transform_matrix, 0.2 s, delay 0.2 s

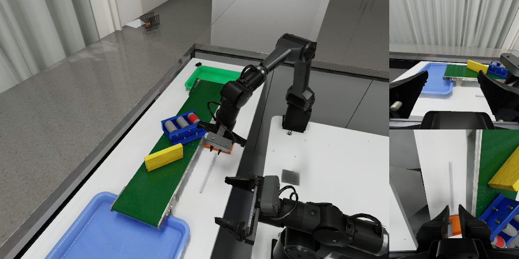R 256 51 102, 19 7 -98, 98 -6 19, 20. L 178 284 197, 100 -2 -7, -2 -100 0, 100. Camera 152 588 683, 23 -70 -67, -95 -31 0
right matrix: 0.044 0.980 0.194 0.256 0.995 -0.060 0.075 0.051 0.085 0.190 -0.978 0.102; gripper: 0.020
left matrix: 0.071 -0.018 0.997 0.178 0.003 -1.000 -0.018 0.284 0.997 0.005 -0.071 0.197; gripper: 0.100

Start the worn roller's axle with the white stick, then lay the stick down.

right matrix: 0.048 0.989 0.137 0.254 0.998 -0.043 -0.036 0.037 -0.029 0.138 -0.990 0.071
left matrix: 0.070 -0.018 0.997 0.178 0.004 -1.000 -0.018 0.284 0.998 0.005 -0.070 0.197
